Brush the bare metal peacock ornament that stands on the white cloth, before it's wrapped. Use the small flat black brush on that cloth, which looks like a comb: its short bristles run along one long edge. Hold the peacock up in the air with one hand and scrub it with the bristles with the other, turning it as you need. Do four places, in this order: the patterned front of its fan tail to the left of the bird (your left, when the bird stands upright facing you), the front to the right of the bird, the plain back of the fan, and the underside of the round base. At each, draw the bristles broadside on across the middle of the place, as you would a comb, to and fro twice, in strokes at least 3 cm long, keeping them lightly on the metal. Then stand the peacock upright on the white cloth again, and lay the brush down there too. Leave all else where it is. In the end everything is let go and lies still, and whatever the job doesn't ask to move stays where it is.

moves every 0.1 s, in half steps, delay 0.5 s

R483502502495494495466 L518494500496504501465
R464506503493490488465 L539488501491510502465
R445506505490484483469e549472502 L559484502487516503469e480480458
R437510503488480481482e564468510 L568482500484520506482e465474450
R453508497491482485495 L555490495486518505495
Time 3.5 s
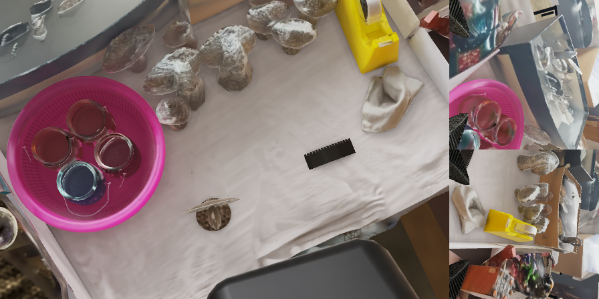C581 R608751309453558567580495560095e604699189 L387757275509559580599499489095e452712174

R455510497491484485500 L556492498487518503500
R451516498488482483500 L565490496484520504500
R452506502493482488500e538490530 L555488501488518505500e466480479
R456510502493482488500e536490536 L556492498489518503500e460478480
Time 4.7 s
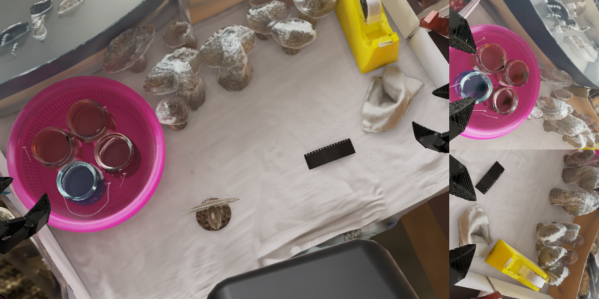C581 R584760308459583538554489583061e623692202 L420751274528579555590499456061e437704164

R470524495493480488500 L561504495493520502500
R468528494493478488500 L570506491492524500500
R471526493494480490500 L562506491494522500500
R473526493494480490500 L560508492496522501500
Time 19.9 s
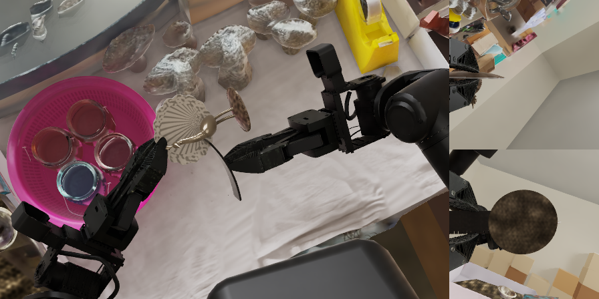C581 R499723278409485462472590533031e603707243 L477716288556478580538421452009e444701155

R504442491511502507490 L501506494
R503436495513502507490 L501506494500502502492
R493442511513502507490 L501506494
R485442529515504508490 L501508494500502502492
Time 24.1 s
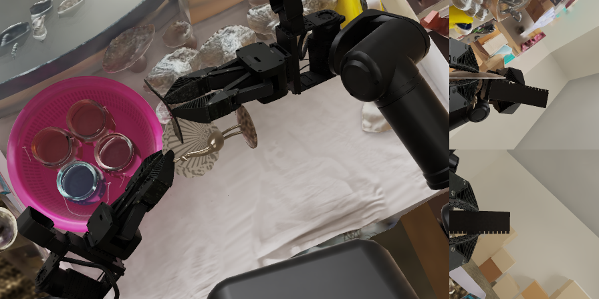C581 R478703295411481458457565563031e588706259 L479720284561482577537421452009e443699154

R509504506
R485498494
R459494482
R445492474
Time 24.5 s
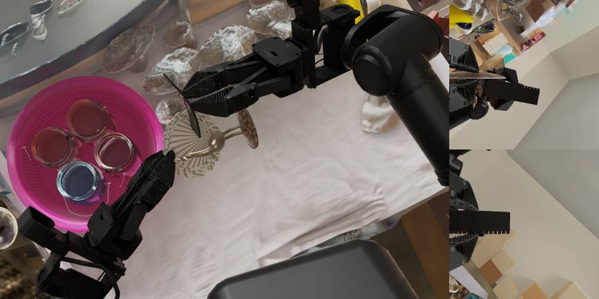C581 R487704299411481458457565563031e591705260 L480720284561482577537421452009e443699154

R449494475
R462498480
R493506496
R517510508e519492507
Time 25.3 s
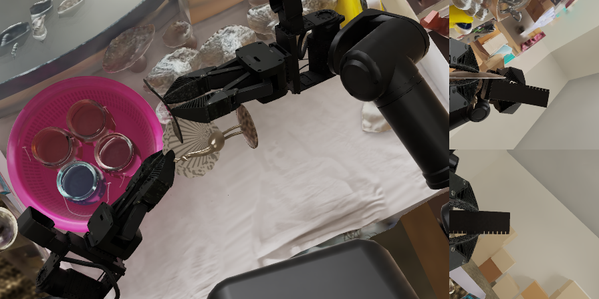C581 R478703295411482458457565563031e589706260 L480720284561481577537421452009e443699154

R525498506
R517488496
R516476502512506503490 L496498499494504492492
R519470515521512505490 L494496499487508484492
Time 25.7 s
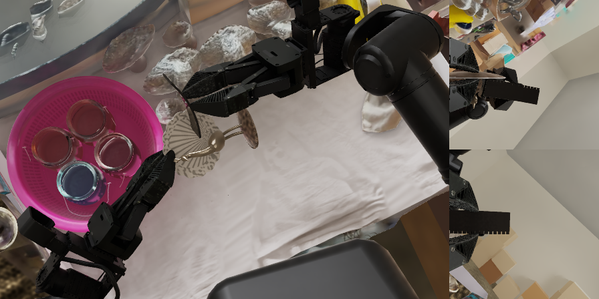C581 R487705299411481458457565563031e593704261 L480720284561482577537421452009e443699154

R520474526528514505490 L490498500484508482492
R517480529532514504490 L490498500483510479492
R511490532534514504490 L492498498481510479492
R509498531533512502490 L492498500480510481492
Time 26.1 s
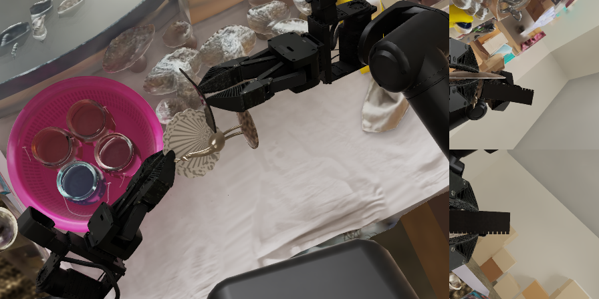C581 R491702300410483459458563566031e597703260 L480719284561481577534419453009e442699155

R507512529533510500490 L492498498480510481492
R507518529535508500490 L490498498481510479492
R507530522533506500490 L493500496481510479492
R506536516533504500490 L494500499482510481492
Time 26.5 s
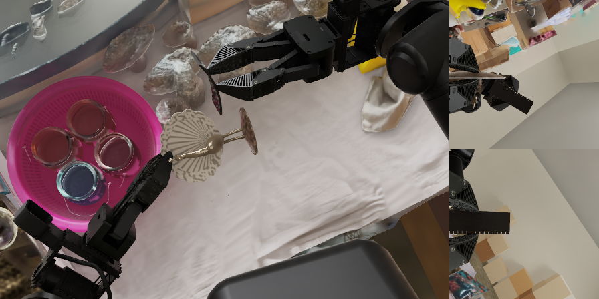C581 R494697306407488466464544582031e600703258 L479718283563480575516409462009e437699156

R508542508533502498490 L495498497483510479492
R510546502534502496490 L495500495481512479492
R512548495534500496490e494512482 L497502495479512478492
R514550487532498496490e495512478 L497500495481512479492
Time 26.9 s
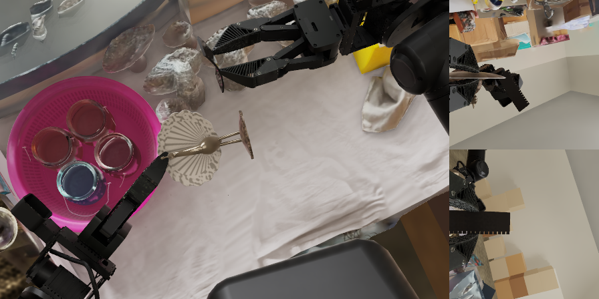C581 R495701312405496470469521593031e601703258 L478717282565480573497403475009e433698159

R512546478532498498490 L500500494481512479492
R514544470532496496490 L500500494481510479492e488500516
R512542460532494494490 L502500492481510479492e488500514
R512538451532492494490 L502500492481512477492
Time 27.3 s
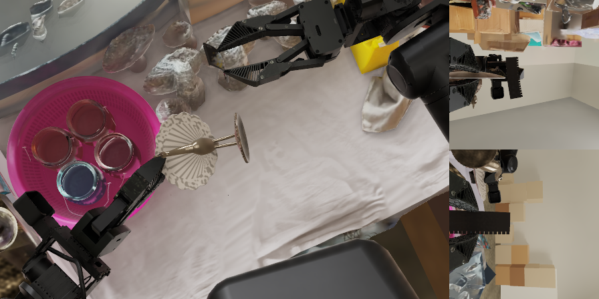C581 R497709313405506470470496595031e600704256 L477716282567478571479403490009e428697162

R506528442532490494490 L502500492481512479492
R501522436531488491490 L502500492481512479492
R493510436529486493490 L502500490482510481492
R486502447522488495490 L502502490485508486492
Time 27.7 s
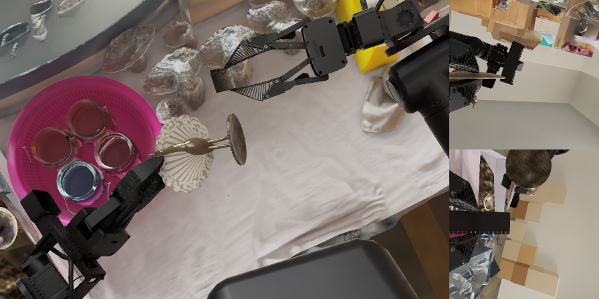C581 R500718308406516471467473591031e602705252 L477714280568476569462408505009e424697165

R486500457517492496490 L504500491488508489492
R491500469511494497490 L503502495494506492492
R494500474509494498490 L501502496495504495492
R491500479509494498490 L501500496495504495492
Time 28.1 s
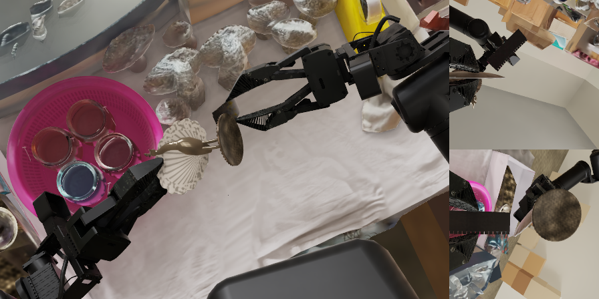C581 R500722296409528468459455579031e605705247 L477713279569474568448417521009e421696168

R490498481507496498490 L501500494497504495492
R491496485504496499490 L501500496497504497492
R495498488504496499490
R495500488 L500500498498502500492
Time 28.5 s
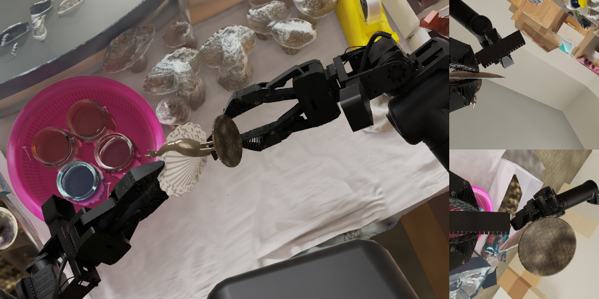C581 R498721290411533467454449573031e607705246 L478713278569473567443423527009e419695169

R493498488504498499490 L500500498497502497492
R495500488504498499490
R496500491 L500500498499502498492
R497502495
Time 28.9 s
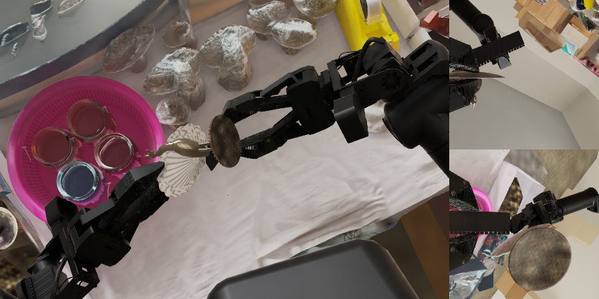C581 R496721287413535466452447569031e607705245 L478713278569472566441425530009e418695170

hold
hold
hold
R499490504502496500490
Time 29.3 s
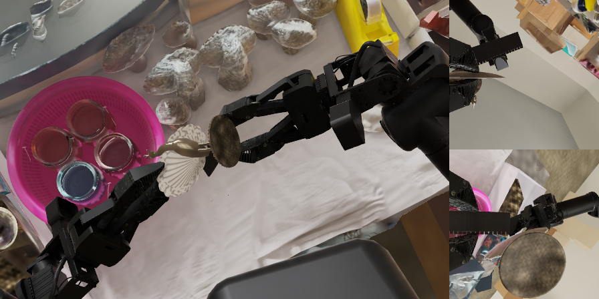C581 R495720285413536466451445567031e607705245 L478713277570472566440426531009e418694170

R500476508503494505490
R501470513503496505490
R505478512
R495496505
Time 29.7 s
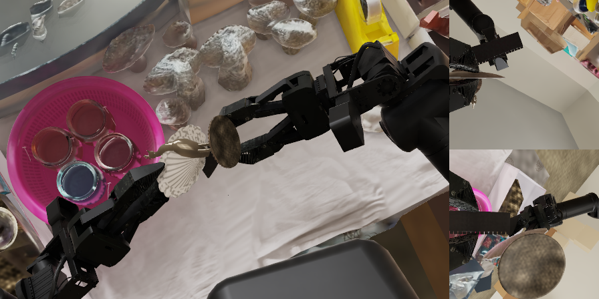C581 R495720285413536466451445567031e607705246 L478713277570472566440427532009e418694170

R486510499
R467524492
R455530491
R459524492
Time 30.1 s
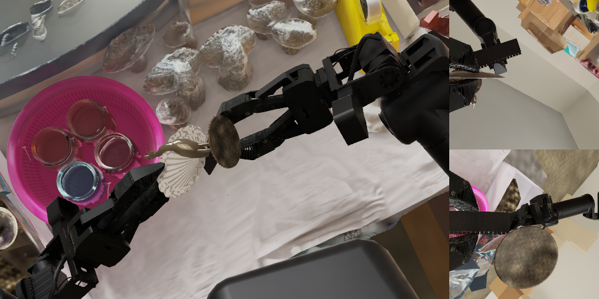C581 R495716286414535463450443565031e606705247 L478713277570472566440427532009e418694170

R468516494
R494500499
R514488501
R535474509
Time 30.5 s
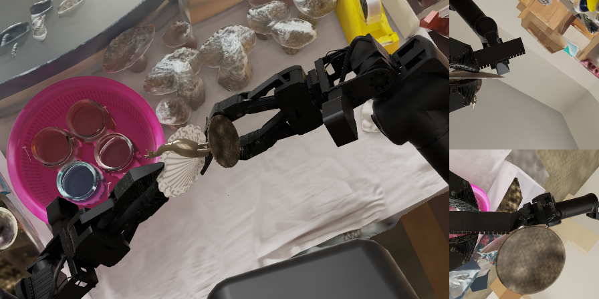C581 R490721285414535464450443565031e603706248 L478713277570472566440427532009e418694170

R547464512
R540468512
R528474511
R505494503
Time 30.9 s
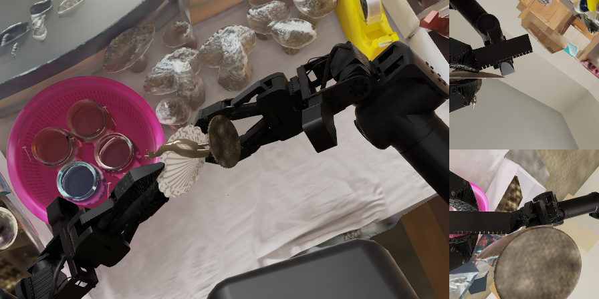C581 R487722284414535463449443565031e601707248 L478713277570472566440427532009e418694170

R486510499
R467526492
R455530491
R459524492e462518495
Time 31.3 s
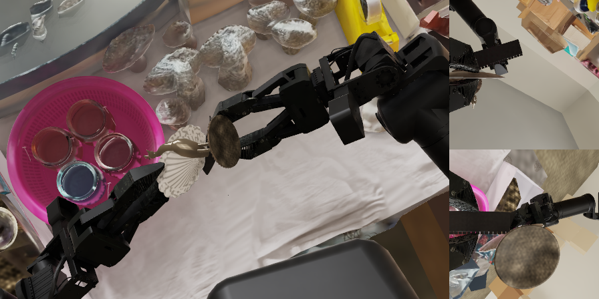C581 R495716286414535463449443565031e605705248 L478713277570472566440427532009e418694170

R468516494e468514494
R494500499
R514488501
R535474507
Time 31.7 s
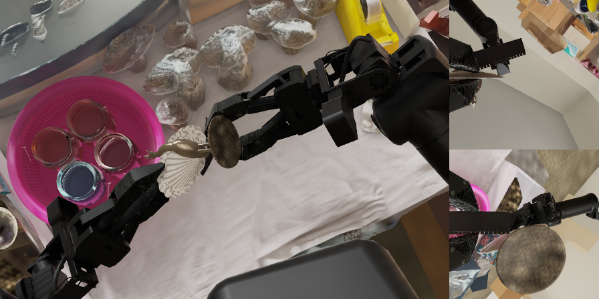C581 R490721285414535464450443565032e603706248 L478713277570472566440427532009e418694170

R547466512
R540468512
R528474511
R520492503
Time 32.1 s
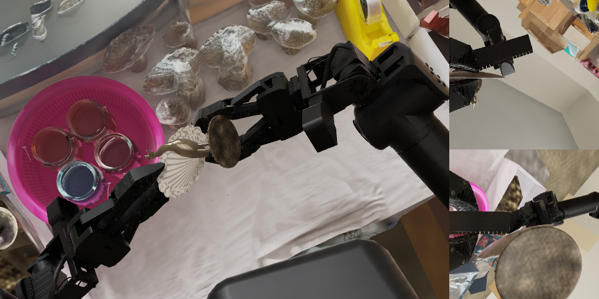C581 R487722285414535463449443565032e600708247 L478713277570472566440427532009e418694170

R519508497
R526524496503496495490 L502508500503502511492
R531534501506494491490 L501514502507506520492
R535538507511492488490 L500512506512506526492
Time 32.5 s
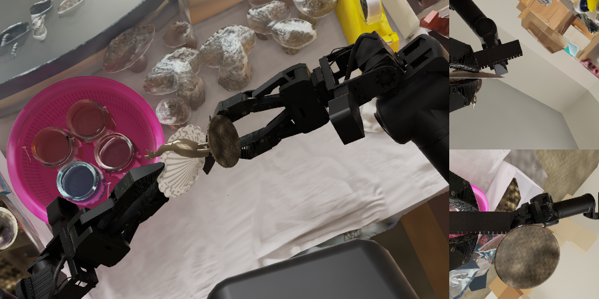C581 R495716286414535463450443565031e605706247 L478713277570472566440427532009e418694170

R542544506514490487490 L500512508513506530492
R544544507514490487490 L502512509513506530492
R544544507514492487490 L502512509515508531492
R544544507516492485490 L504510507515508531492
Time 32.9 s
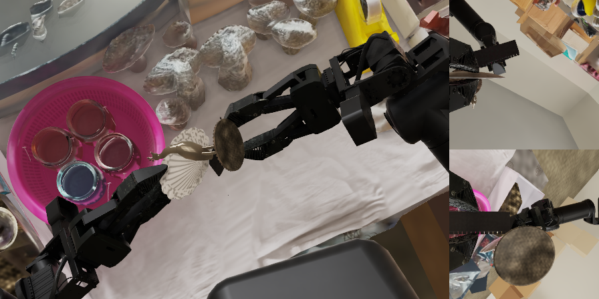C581 R499720286415538462447443562031e607704247 L479715277573476564447422532009e417694171

R544544505516494485490 L504508509513506530492
R542542504514496485490 L506510508513506530492
R540542504514496485490 L507510506513508530492
R538540503516498485490 L509508506515508531492
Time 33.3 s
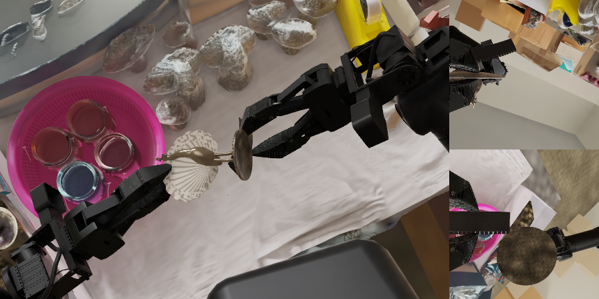C581 R508728287422549461438442553031e610702248 L480720277581488558468409527009e415693173

R534538502514498485490 L509508506515506531492
R532532498514500485490 L511508507514506528492
R529526499515500483490 L513510505513508530492
R526520496515502483490 L513508505513508530492
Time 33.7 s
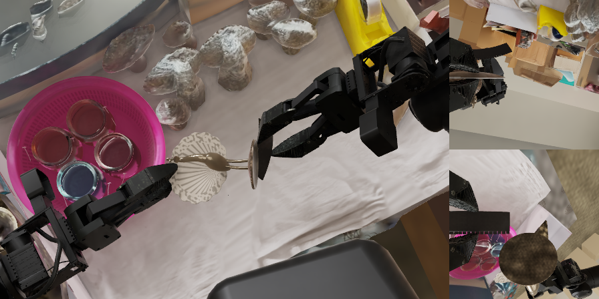C581 R516737287429561464430444543032e613700248 L482724278585503552491403520009e413692174

R524514496514504485490 L513506505516508529492
R521504491512504486490 L516506504514508528492
R517498490509504488490 L514504503511506523492
R515496491509502490490 L512500503510504517492
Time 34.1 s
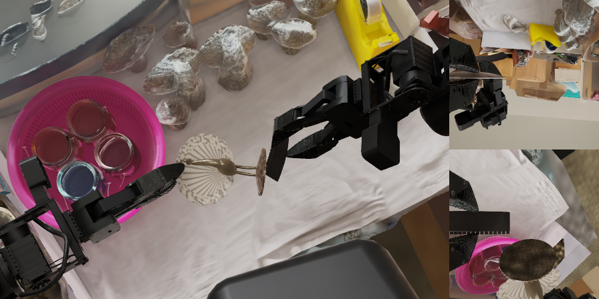C581 R522744288437572471423448537032e617699246 L484728279586518548515402511009e412691174

R512494493506502493490 L507500504507502512492
R510492494503502495490 L507500504504502509492
R510494494504502493490 L505502503504502509492
R510494494506502493490 L508500502506502510492
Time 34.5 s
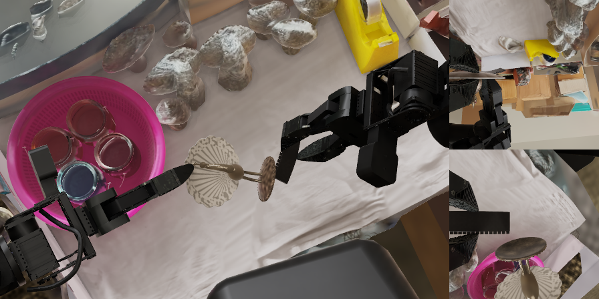C581 R526746287444580480419453535032e620697242 L487731279583532546535406502009e411690175

R507494496 L506498501504502507492
R507496498 L504496501
R504500501
hold
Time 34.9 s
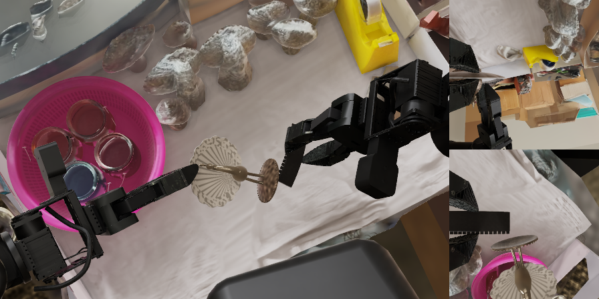C581 R527744285448584483418455535032e622697240 L488732279581538545543410498009e411690175

hold
R500486500500504498490
R498470500501506496490
R494468499
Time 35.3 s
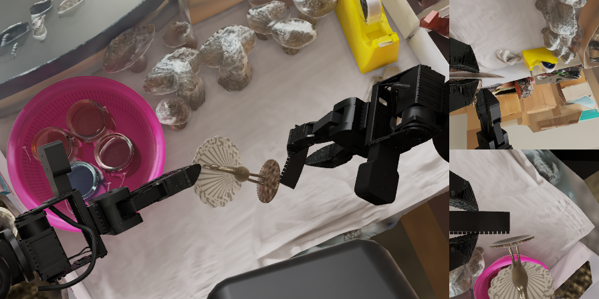C581 R528744285449584485417456535032e623696239 L489732279580539545546411496009e411690176

R494474499
R491498502
R484518504e497498512
R475542502e489508512
R470554503
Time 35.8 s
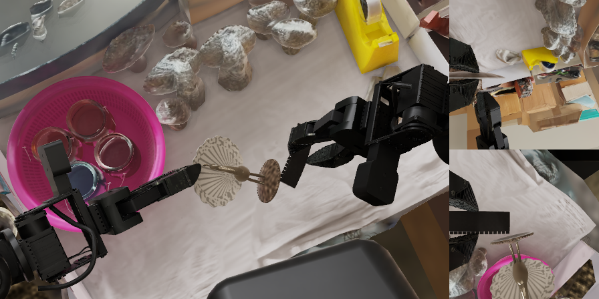C581 R528740285450586486417457537032e623696239 L489732279580539545546411496009e411690176

R473546500
R479534501
R496504501
R509480498
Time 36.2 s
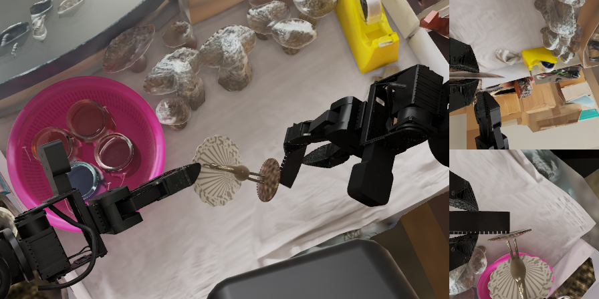C581 R526743285450586487417457537031e622697239 L489732279580539546546411496009e411690176

R521456499
R529444499
R525450500
R516464500
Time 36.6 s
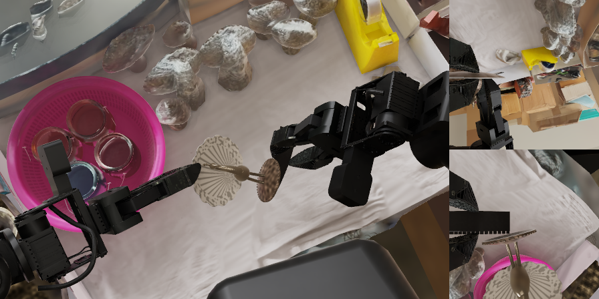C581 R522750285450585487417457537031e620698240 L489732279580539546546411496009e411690176

R502494500
R489518501
R477542502
R468554502
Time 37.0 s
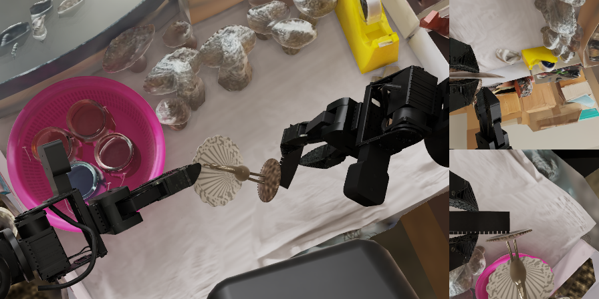C581 R527740285450585487417457537031e622696240 L489732279580539546546411496009e411690176

R473546500
R480534499
R496504501
R509480498
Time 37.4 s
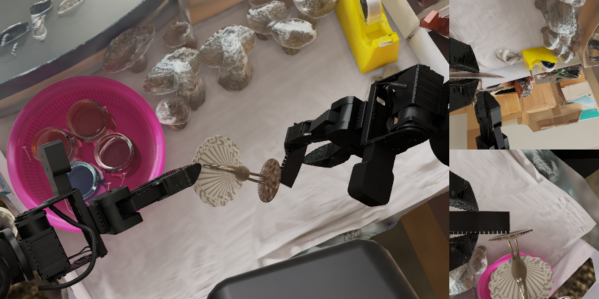C581 R526743285450586487417457537031e622696240 L489732279580539545546411496009e411690176

R518462500
R521460499
R518464500
R513478499
